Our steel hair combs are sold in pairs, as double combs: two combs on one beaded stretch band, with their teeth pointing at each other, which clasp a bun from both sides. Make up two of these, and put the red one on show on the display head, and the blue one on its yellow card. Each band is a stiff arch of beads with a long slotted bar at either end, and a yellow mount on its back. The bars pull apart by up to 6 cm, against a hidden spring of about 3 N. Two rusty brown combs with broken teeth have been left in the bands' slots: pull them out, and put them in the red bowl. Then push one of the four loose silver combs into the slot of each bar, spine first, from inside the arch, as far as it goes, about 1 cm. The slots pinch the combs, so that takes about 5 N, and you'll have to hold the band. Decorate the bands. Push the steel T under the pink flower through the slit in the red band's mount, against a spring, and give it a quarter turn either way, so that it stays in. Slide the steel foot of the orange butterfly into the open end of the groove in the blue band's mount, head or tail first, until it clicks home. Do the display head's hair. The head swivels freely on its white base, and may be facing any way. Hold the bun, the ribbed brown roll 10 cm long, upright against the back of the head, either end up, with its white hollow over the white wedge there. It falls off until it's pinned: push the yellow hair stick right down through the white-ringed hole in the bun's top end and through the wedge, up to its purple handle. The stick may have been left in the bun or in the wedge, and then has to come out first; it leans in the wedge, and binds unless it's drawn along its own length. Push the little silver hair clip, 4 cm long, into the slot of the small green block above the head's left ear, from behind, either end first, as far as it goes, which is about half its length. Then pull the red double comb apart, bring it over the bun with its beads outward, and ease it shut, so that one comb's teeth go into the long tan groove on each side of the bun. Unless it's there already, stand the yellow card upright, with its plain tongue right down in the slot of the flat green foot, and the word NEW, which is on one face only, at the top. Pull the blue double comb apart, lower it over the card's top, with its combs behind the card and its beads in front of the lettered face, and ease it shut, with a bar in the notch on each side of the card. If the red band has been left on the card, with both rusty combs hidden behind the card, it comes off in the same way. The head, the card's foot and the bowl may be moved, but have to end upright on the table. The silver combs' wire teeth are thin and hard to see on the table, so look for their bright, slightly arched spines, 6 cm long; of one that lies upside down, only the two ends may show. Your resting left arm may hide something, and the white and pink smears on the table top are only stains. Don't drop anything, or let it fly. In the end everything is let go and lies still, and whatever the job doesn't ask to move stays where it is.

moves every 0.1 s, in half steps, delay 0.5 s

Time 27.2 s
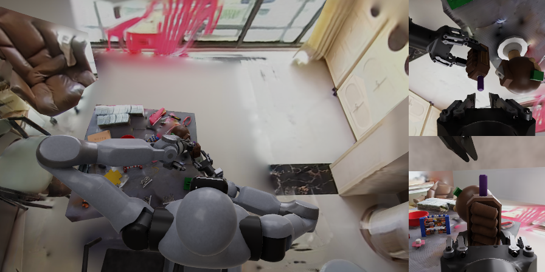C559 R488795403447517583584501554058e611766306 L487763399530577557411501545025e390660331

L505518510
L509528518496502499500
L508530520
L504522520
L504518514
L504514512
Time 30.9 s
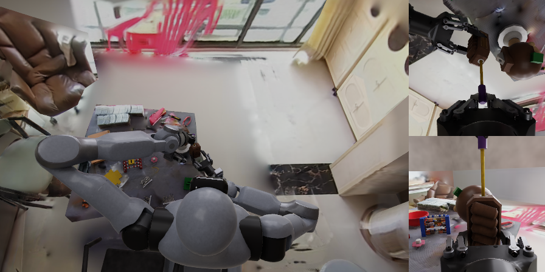C559 R488795403447517583584501554058e611766306 L490752404531578554412502548015e391656329

L500466506
L500486506
hold
hold
R495498509 L485496520500494500500
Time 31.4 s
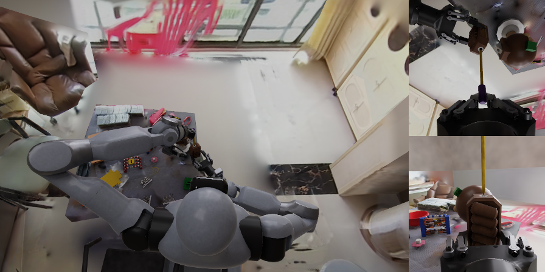C559 R488795403447517583584501554058e611766307 L490740404531578554412502548015e390653324

R491498516 L476492536502488501500
R489496520 L474494540502488501500
R493498515 L482498528500492500500
R493498515 L484502522500494500500
R492498512 L486504518502494501500
R494496513 L486504518
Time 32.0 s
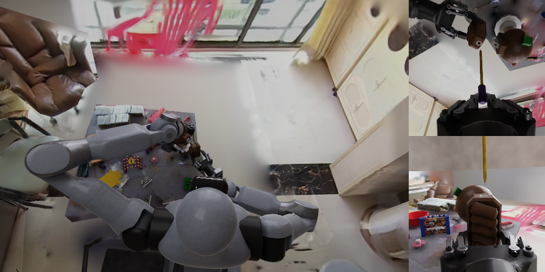C559 R488795404447517583584501554058e611767307 L488737407530577556411501546015e390653323

R495498509 L489502515500496500500
R495500509 L492502512
R495500509 L492504512500496500500
R497498510 L492504512
R497498510 L492504512499496502500
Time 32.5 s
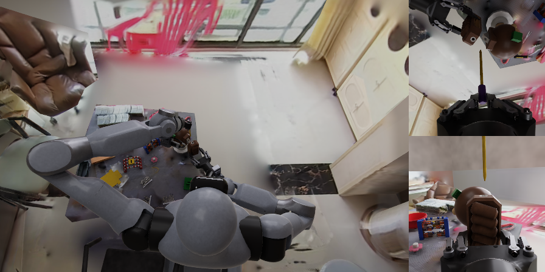C559 R485795407447517583584501554058e608768309 L484737414526577559408501540015e391653324

R496498505 L493502508
L497502503
hold
hold
hold
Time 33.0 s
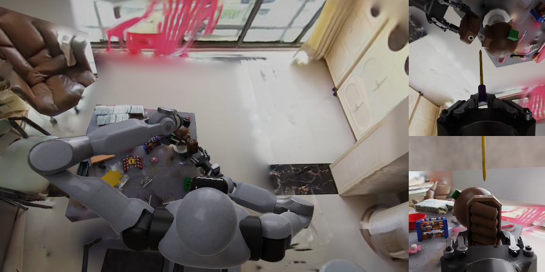C559 R484795409447517583584501554058e607768311 L482737417524576560407501537015e391653325

R498500506
R494500511
R494502513
R494502511
R495502509
R496500507
R496500507
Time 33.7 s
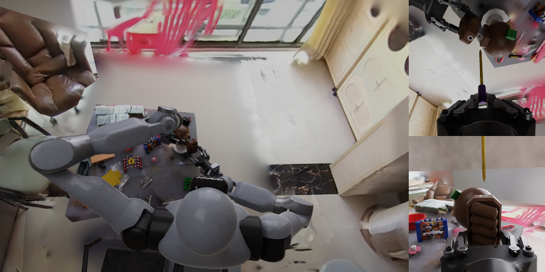C559 R484795411447517583584501554058e606768312 L481737417524577560407500536015e391653325

R498500506
R501500504
R503500503
R505500504
R507500504
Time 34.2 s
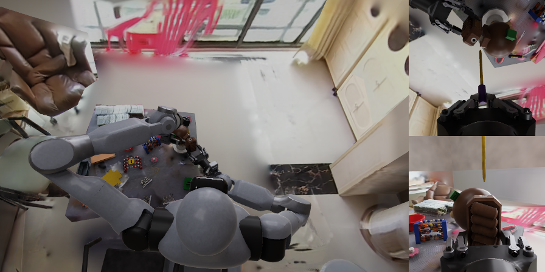C559 R482795413447517583584501554058e605769313 L481737417524577560407500536015e391653325

R506502506499498497490
R504502506
R506500508501496498490
R504502506
R508502509500496500490
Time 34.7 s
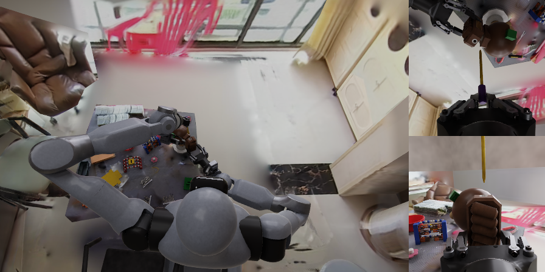C559 R482795413446517583584502554058e605769314 L481737417524577560407500536015e391653325

R502500507
R503500509502482501490
R496500507502468501490
R506504515501476496490
R500504513501484498490
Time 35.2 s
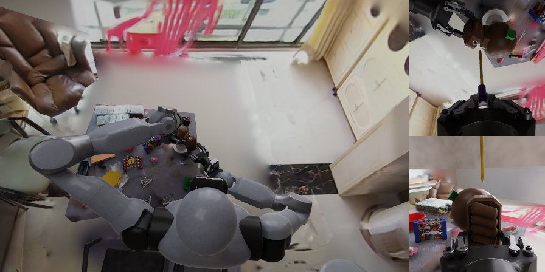C559 R482795414443518580582501558058e606766315 L481737417523577560407500536015e391653325

R494504506500486500490e498498506
R494504506501488498490e496500505
R496502505
hold
hold
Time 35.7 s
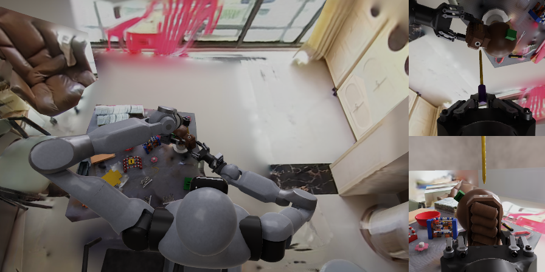C559 R480794416428517568569501572058e609762317 L481737417523577560407500536015e391653325

hold
L500508500500500500508
L500516500497500501500
L499520497
L500518500496500501500
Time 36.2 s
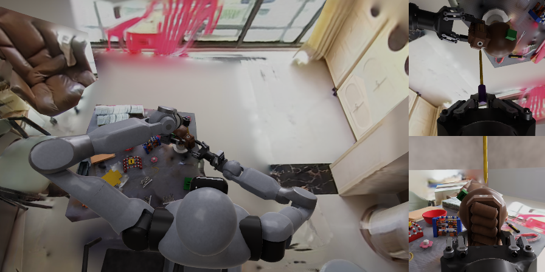C559 R480795416425518564565501576058e609762318 L481737417523577560407500536015e392653325

L500520500
L502522501
L502522501
L503524497
L504528495
L504534495
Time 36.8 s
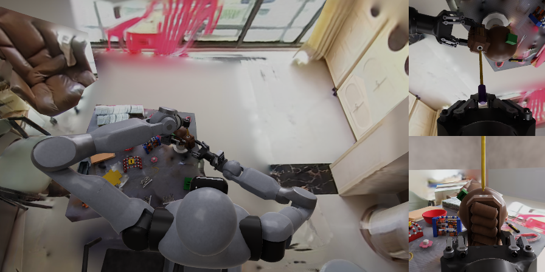C559 R480795416425518564565500576058e609762318 L481742417523579558407501536015e392653327

L504538495
L504536495
L502536494
L501536496
L501536496
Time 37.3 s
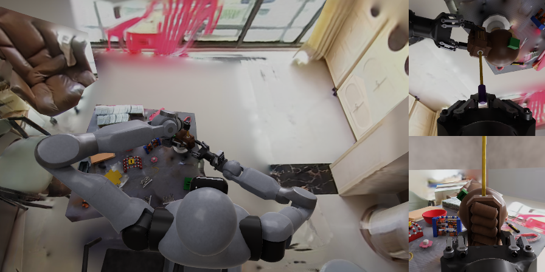C559 R480795416425518564565500576058e609762318 L481748418523578558407501536015e393655330

L503536497
L503536497
L503536497
L503536497
L501536496
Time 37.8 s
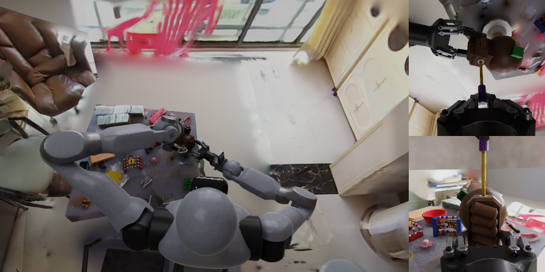C559 R480795416425518564565500576058e609762318 L481757417523578558407501536015e394657334

L501534496
L503530497
L503522497
L503518497
L503516499
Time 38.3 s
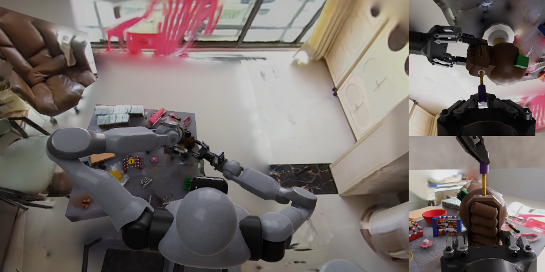C559 R480795416425518564565500576058e609762318 L481766417522578558407501536015e395660338

L503514499
L503512499
L502514501
L500514500
L501508498
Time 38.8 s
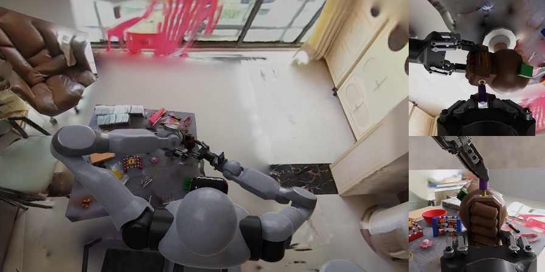C559 R480795416425518564565500576058e609762318 L481771417522579558407500536015e396662341

L499506497
L499506496
L499506496
L499506497
L499506497
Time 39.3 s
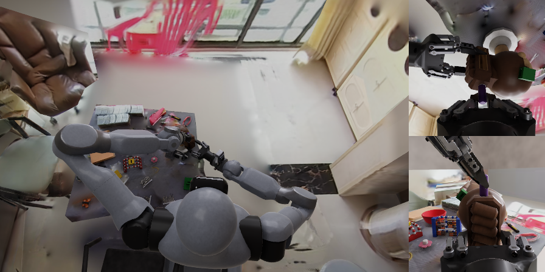C559 R480795417425518564565500576058e609762318 L481773418523578558407501536015e397663342

L499506496
L499506496
L499506496
L499506496
L499506497
L499506497
L499506496
L499506496500500500514
L499506497500500500513
L501502498500502500509
R503502503 L502496501
R503500503 L502496501
L501496503
L501494503
L496474486
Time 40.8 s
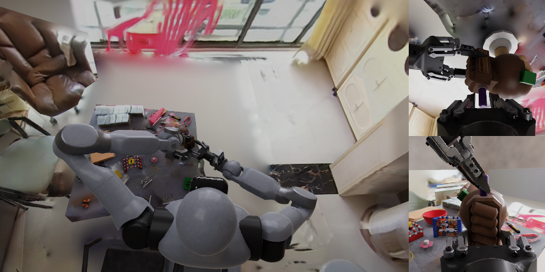C559 R479795416425517564565501576058e609762318 L481775417523578558407501536027e396663342

L490452472
L495472450494494498500
L502504437487488496500
L507510454489492496500
L507514458490492497500
L506526449487486496500
L510536438482486496500
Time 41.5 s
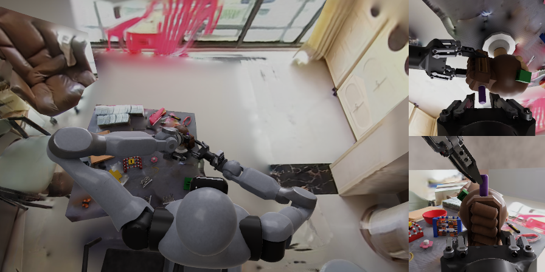C559 R479795416425517564565500576058e609762318 L479770411521580556406502534027e394662339

L510536438482486496500
L510534438484486497500
L508534437484486497500
L510536438482486496500
L508536437482486496500
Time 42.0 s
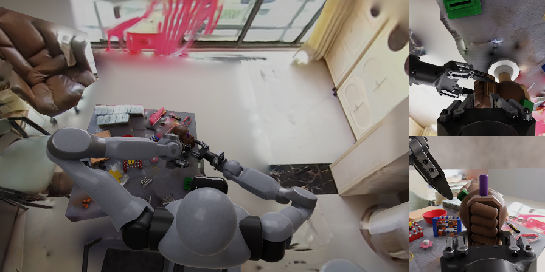C559 R479795416425517564565501576058e609762318 L480777397518586547403509521027e394662339

L507536439484486497500
L506520464484450484500
L506504489487414470500
L506496502488404467500
L506498500488404465500
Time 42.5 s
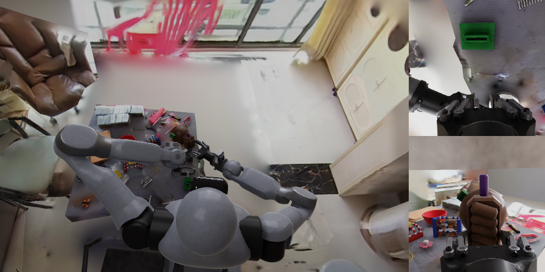C559 R479795416425517564565500576058e609762318 L481787381515593535401514505027e396666344

L508496502488402465500
L504496499486404466500
L484490518490382467500e600360491
L472490529488358465500e561414488
L466490533487342462500e526462492
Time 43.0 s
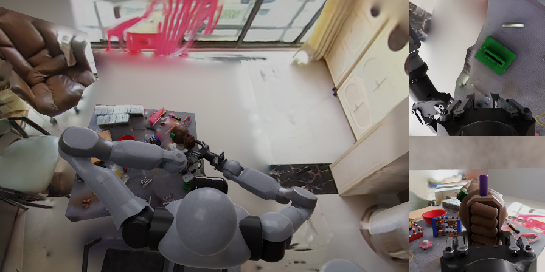C559 R479795416425517564565500576058e609762318 L481790377513594533429532437027e395672347

L460492531483330461500e510484495
L458512501481358475500e527482507
L453530470476386490500
L457540450477418501500e560478524
L479546430478452503500e572476530
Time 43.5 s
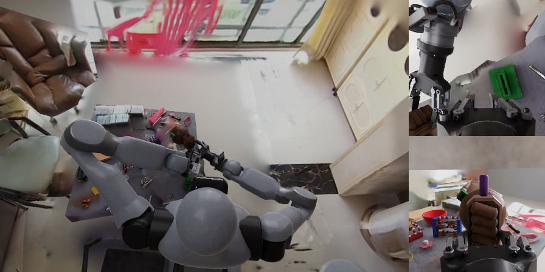C559 R479795417425517564565500576058e609762318 L488790374520594529485532406027e404662348

L493538439485480506500
L501532446486486504500
L506534443485486501500
L507534446487484502500
L507532447487486502500e536518526
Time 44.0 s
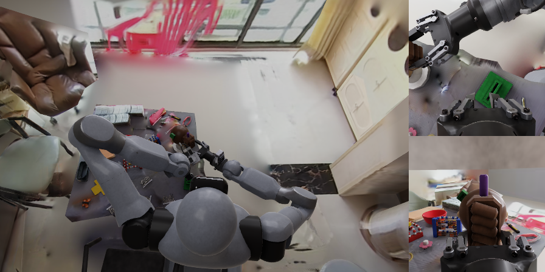C559 R479795416425517564565500576058e609762318 L483795368511596525551516416027e410660350

L506518468491494501500e523508514
L502514475493494502500
L502514475496492501500
L504514476496494501500
L503512478494496500500
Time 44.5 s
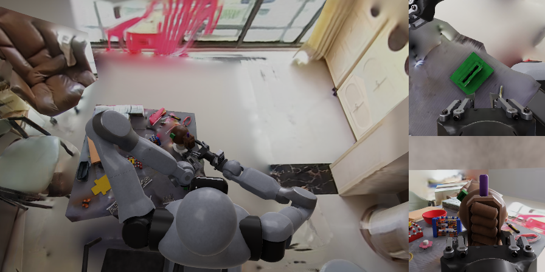C559 R479795417425517564565500576058e609762318 L484805352504599512565506424027e421664358

L505508485496496501500
L506506489
L505506491498498499500
L502506488497496501500e494518506
L504506489497496501500e491520508
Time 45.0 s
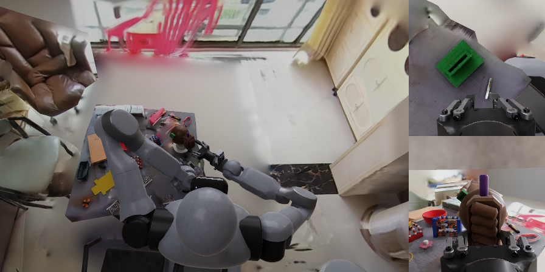C559 R479795417425517564565500576058e609762318 L483809346503600506569503428027e425667361

L505506491496498499500
L503502497
hold
hold
hold
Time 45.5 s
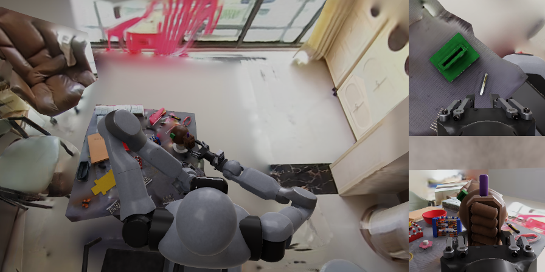C559 R479795417425517564565500576058e609762318 L484811342501600504571502430027e425670363

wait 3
L500518500
L500536500500498500500
L497540497
L496532499
L496524499
L498520499e496526507
L501516498e496526507
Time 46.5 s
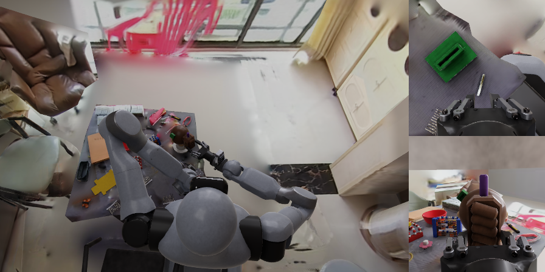C559 R479795417425517564565500576058e609762318 L484815342502600503572501431027e425674365

L501514496
L503508499
L501504496
L504502495
L505500491
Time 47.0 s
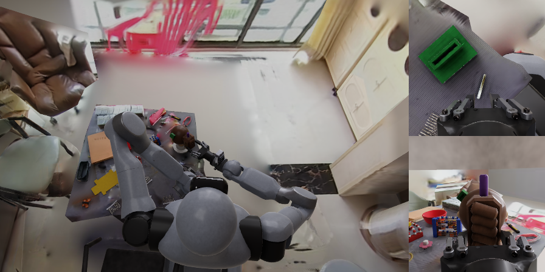C559 R479795417425517564565500576058e609762318 L484821341502600502572501431027e427680368

L504500489e497516503
L502500492e493514502
L502500494
hold
hold
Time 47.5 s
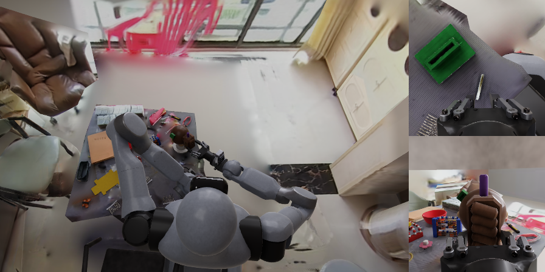C559 R479795417425517564565500576058e609762318 L485822340502600503573501431027e427683369

hold
hold
L501506503500486500500
L502510507502472501500
L502508507500478500500
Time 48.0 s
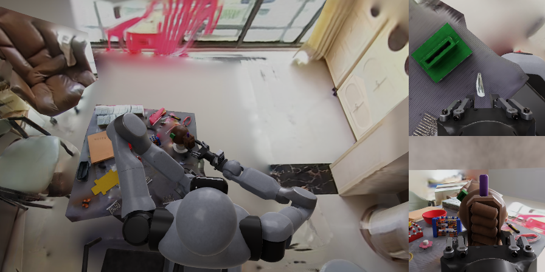C559 R479795417425517564565500576058e609762318 L485822339502600503573501431027e427684369

L503506503500490500500
L503508505500492500500e483526501
L499506502500496500473e484522499
L502504501501498498473
L502502501500500500483
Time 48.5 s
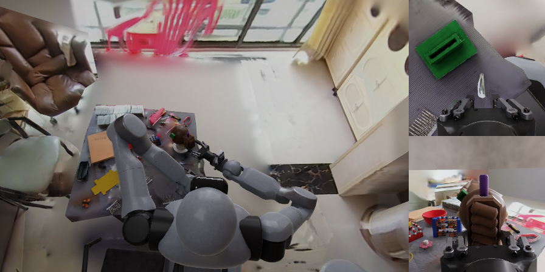C559 R479795417425517564565500576058e609762318 L485823340501600503581501441027e426687369

L501500498500500500490
L500500500500500500490
L500500500500500500490
hold
hold
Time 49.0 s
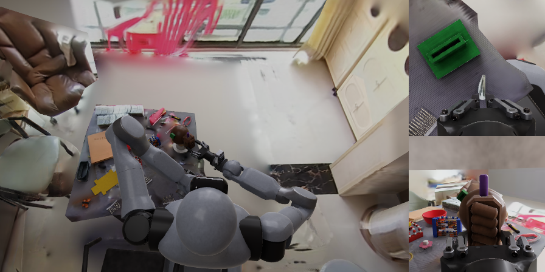C559 R479795417425517564565500576058e609762318 L486824341501600504583501444011e423688369

hold
hold
L500460500
L500420500
L505440504
L503480503e485492493
Le490506499
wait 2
L496500507e494498498
L485496527504492501490e480490489
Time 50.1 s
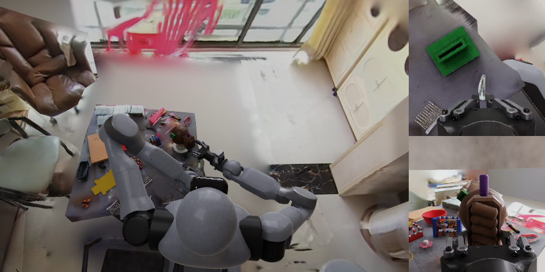C559 R479795417425517564565500576058e609762318 L485814341501600504583501444011e420682366

L469488555510484501490e463480477
L450480581515476501490e444470465
L434472598519468500490e428464449
L421462611521462499490e416464435
L408454615522458497490e406468421
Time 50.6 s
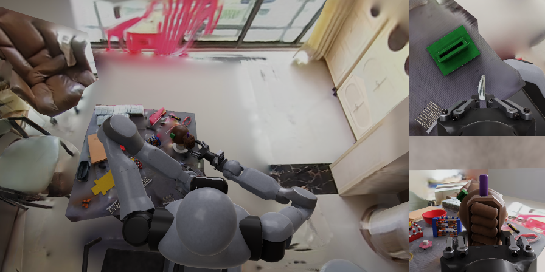C559 R479795417425517564565500576058e609762318 L484814342501600504584502445011e416682364

L397446616525454495490e401476404
L389442607526450492490e398488393
L389442594523448487490e398504380
L392444580523446482490e403526373
L402450569522448478490e412548370
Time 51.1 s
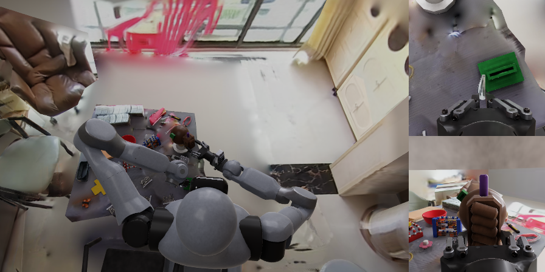C559 R479795417425517564565500576058e609762318 L467806366498598520596507472011e399676350

L417460553519450473490e424572374
L436472542517452468490e436594382
L461482536516458463490e453612394
L487490534515462461490e468626412
L517496533512468458490e486638434
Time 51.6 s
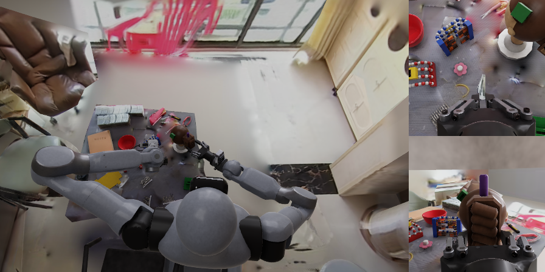C559 R479795417425517564565500576058e609762318 L440792388497592539598495518011e375681322

L538498531510474457490e501636452
L567496534510482457490e516632478
L579490534509486459490e528630492
L592486534507492460490e535622507
L597480532506496464490e542608520
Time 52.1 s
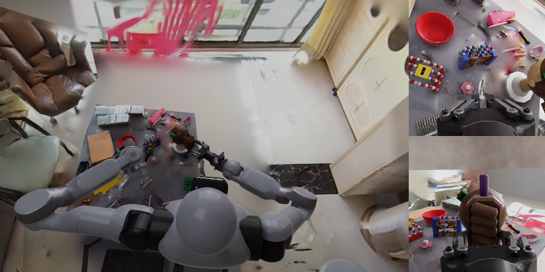C559 R479795417425517564565500576058e609762318 L432788397510585551578461549011e364708297

L596476529506498470490e544594527
L589474525506502475490e543576529
L575474521505504478490e536558526
L554478516503502484490e529540522
L533486509501500492490e516522516
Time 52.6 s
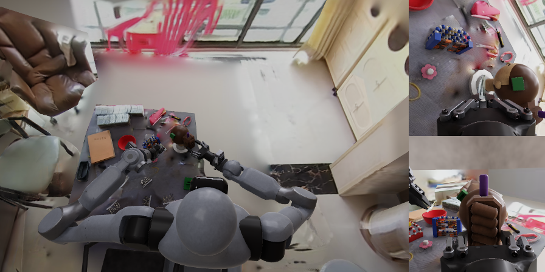C559 R480795417425517564565500576058e609762318 L453786405534574559553434553011e369739293

L511496504e506508508
hold
hold
hold
hold
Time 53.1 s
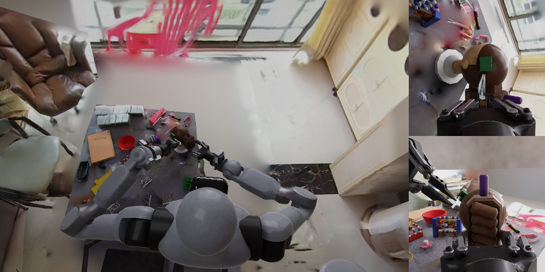C559 R480795417425517564565500576058e609762318 L469780409546565560542424550011e377754298

L499500504
L496498507499500497490
L495500509
L492498512499500497490
L492498510e512516502
L488498511e513520498
L491500508
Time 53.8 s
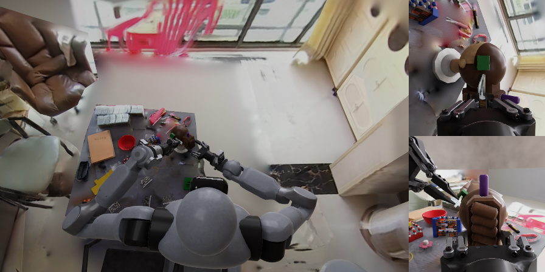C559 R480795417425517564565500576058e609762318 L470780410546565560542424550011e378755299

L489500507
L489500507
L492500506
L497500503e510514501
Le510514501
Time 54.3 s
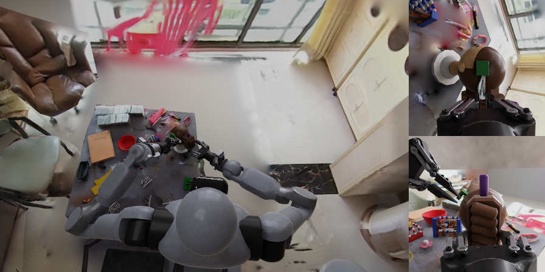C559 R480795417425517564565500576058e609762318 L468780412547565560541424551011e380757299

hold
hold
hold
L494500504
L489500509498500499490
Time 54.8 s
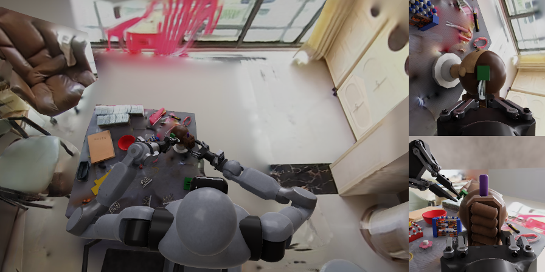C559 R480795417425517564565500576058e609762318 L467780413547565560541424551011e380758299

L488498511
L487496513498498499490e511514504
L488496511e514518502
L489494513
L487496515501496498490
L490496511
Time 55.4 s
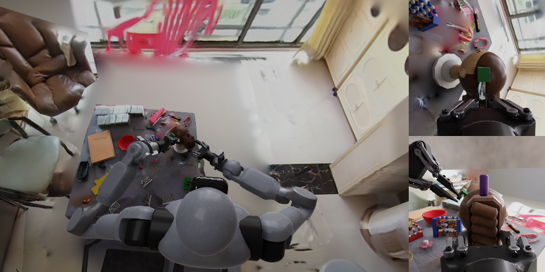C559 R480795417425517564565500576058e609762318 L466780414548565559541424551011e381759299

L493496508
L494498506e508510501
L494498504e508510501
L496498505
L497498503
